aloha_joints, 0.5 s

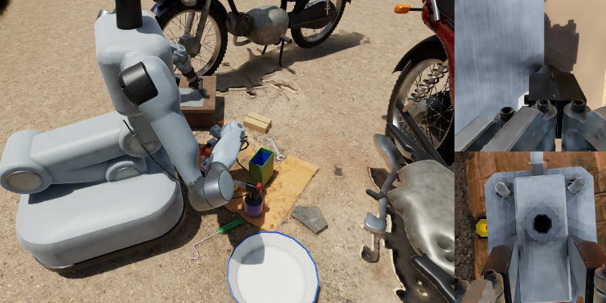R joints -43 56 -34 99 -26 -22 -66, 229 -6 122, -18 35 -92, 90 45 0, 36. L joints 105 -24 -42 -93 -142 22 -29, 334 489 181, 40 -17 -90, 82 -37 44, 0. Camera -20 -871 1109, 24 66 -71, 94 -35 0
[1.834, -0.426, -0.730, -1.618, -2.476, 0.377, -0.507, 0.00, -0.746, 0.977, -0.589, 1.733, -0.460, -0.383, -1.154, 0.36]

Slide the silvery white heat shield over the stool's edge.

[1.901, -0.429, -0.772, -1.624, -2.470, 0.382, -0.485, 0.00, -0.746, 0.977, -0.589, 1.733, -0.460, -0.383, -1.154, 0.00]
